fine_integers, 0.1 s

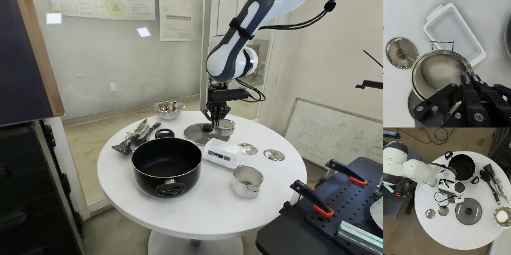R 584 58 142, -1 0 -100, 24 97 -1, 4. Camera 33 553 502, 74 -51 -45, -55 -83 3
58393,5836,14173,-3751,-31062,81,448

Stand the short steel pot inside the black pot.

56999,10367,16276,-4689,-31012,12,12
